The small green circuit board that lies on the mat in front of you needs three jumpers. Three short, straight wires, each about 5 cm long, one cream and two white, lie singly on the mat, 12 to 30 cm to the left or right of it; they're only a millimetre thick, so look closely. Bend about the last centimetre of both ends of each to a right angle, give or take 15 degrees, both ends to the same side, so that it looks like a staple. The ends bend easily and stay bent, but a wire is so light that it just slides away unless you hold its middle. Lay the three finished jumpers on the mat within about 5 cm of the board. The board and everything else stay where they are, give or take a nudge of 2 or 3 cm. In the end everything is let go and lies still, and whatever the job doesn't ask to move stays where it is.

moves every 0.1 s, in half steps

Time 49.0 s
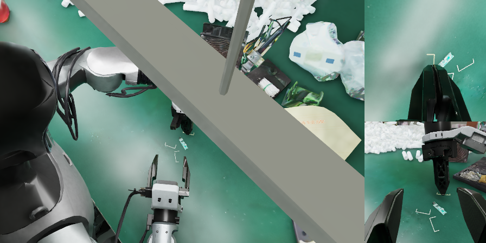C567 R497658292507504600600504493055e465641213 L504680316507594468474471408000e464616324

R506500492 L507516497524508497500
R504502493 L504516501527508496500
R503502495 L504516498525508495500
R503502495 L502512497518506498500
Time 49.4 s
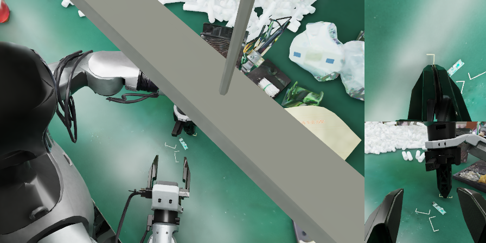C567 R497658292507504600600504493055e465641212 L505682317510598483470487406000e465617323

R503502495 L500512493524508497500
R505500496 L498514496534510496500
L497510493524508497514
L497504493510504499514
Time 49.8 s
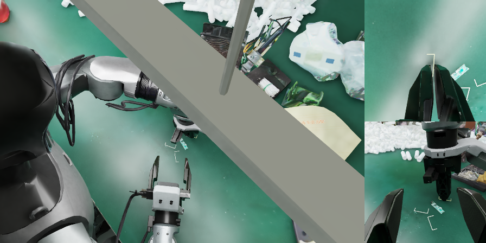C567 R498658291507504600600504492055e465641212 L506683317512599498465502406007e465618322

L498502496503502499510
L496504495
L494504494
L495504497
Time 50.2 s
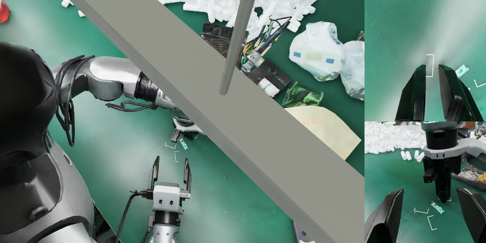C567 R498658291507504600600504492055e465641212 L506683317512599499465503407013e465618322

L497502498
hold
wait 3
L500482500
L500464500
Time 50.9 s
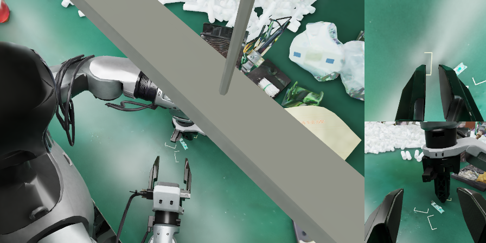C567 R498658291507504600600504492055e465641212 L505682316511599498465503407013e464618323

L481432511
L461412522
L468434512
L488466492496506499500
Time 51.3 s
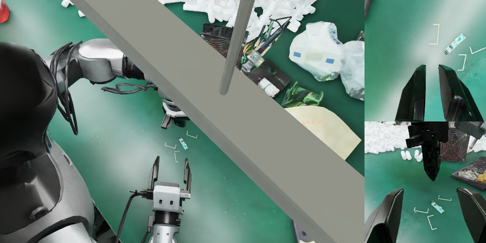C567 R498658291507504600600504492055e465641212 L500671320511599499466503406013e461614329

L501488491e501486503
L504492498
L503496499
hold
